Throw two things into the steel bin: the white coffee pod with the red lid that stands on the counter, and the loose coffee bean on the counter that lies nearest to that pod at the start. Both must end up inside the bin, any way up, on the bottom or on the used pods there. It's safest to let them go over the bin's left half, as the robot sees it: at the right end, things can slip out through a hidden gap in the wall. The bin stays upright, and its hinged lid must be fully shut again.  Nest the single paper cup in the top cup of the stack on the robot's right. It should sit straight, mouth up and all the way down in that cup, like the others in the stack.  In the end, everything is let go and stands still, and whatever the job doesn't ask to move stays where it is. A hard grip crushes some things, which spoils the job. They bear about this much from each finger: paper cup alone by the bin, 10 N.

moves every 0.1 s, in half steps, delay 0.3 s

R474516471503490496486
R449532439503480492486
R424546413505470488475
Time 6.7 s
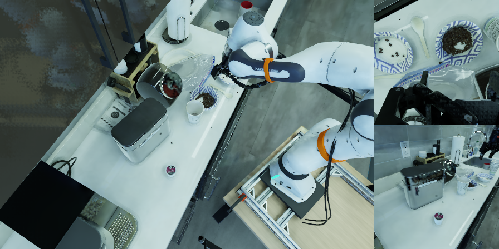C563 R539720426484598514422496438088e622625328

R414552400507464487486
R412554401509464487473
R414554405509466487482
R415552408509466487473
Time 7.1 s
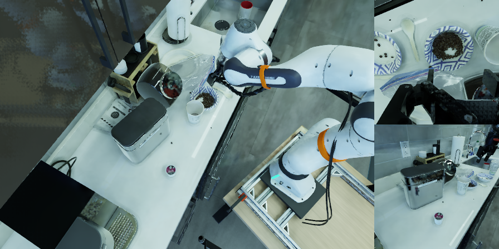C563 R532724417486598513428499430069e621625328

R416552410508466489480
R415552411508466489476
R412552410508466489485
R434536441507478492487
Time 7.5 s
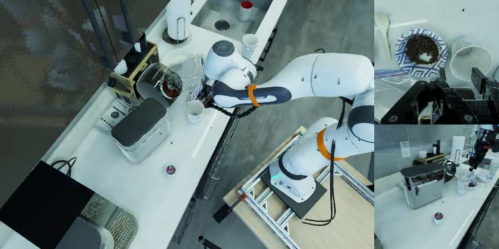C563 R519732401491599513443506418039e616624330

R454520472504488496500
R474504497
R485496510
R489494510
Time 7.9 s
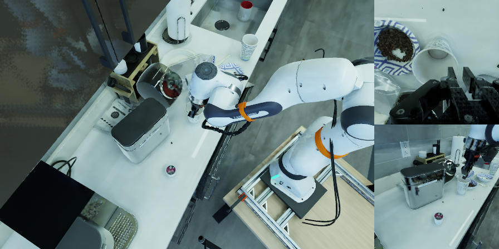C563 R509740387494599515457511410019e611625332

R494494510
R495496507
R496498506
R499500503
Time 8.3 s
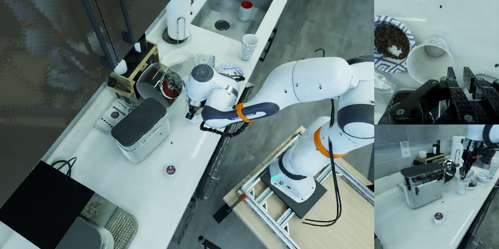C563 R507740387494599515459511410020e609625333

hold
hold
hold
hold
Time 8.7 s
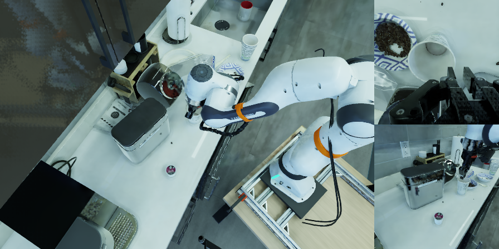C563 R506740388494599516458512410020e609625334

R499526503
R498552505
R496564506
R498566505
R500548504
R501530502
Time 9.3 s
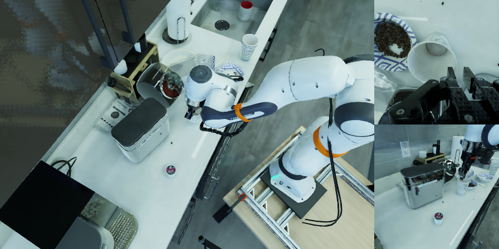C563 R506743388494598516458513410020e607625335

R503512501500500500491
R504504500501500502492
R504500500501500502494
hold
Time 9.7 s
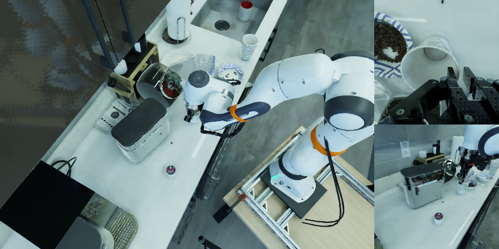C563 R505750389495599515458512410019e603626339

R504500500
R504500498
R505500497
R505500497
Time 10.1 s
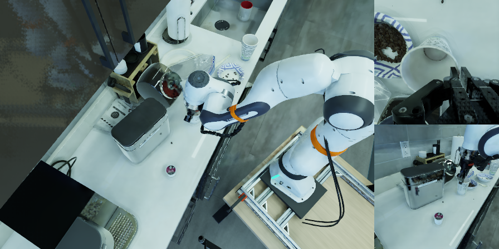C563 R505750389495599516458512410012e602626339

R505498497
R504496498
R502496499502500499490
R502496499500500500490
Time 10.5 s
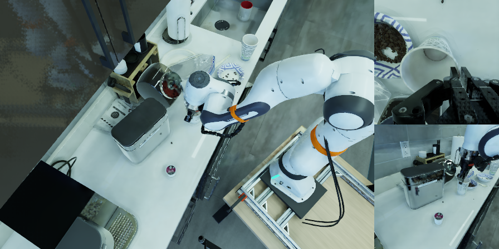C563 R505751389494599516458512410012e602626339

R502498499500500500492
hold
hold
hold
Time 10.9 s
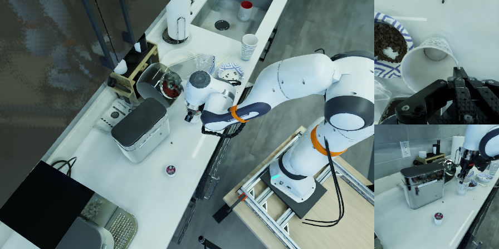C563 R506750389494599516458512410002e603626339

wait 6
R499484498
R499468498
R499434498
R501406497
R500420496
R498444492
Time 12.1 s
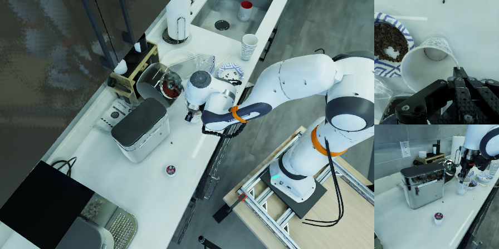C563 R506749389494598517458513410002e604625338

R499476489496496497497
R499496489494496496497
R497502490494496496497
R495502491495496498498
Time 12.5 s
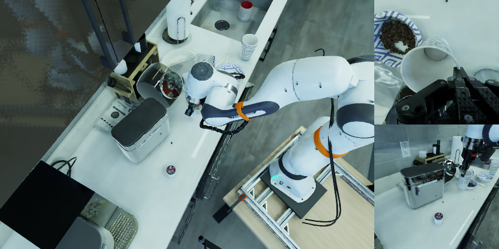C563 R506738390493598518457514411002e609625333

R495500494
R494500496
R495500498
R496502500
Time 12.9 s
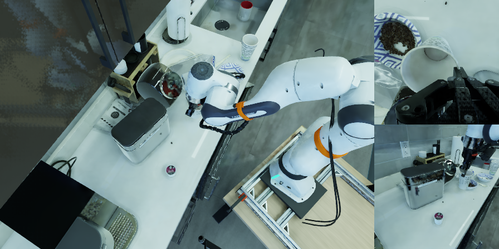C563 R506738389494598517458513410002e609625333

R496502502
hold
hold
hold
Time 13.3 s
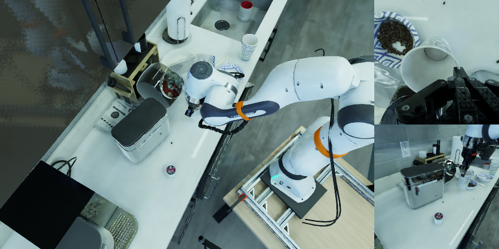C563 R506737389494598516459512410002e609625333

hold
hold
hold
R525474532
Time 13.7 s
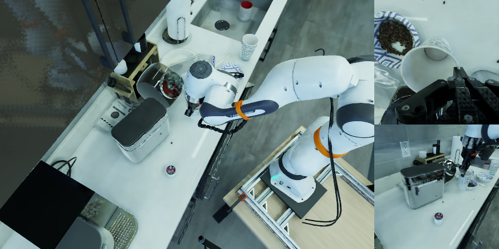C563 R506738389494599516458512410002e609625334

R550448564
R573426591
R586410604
R594412607
R596418606
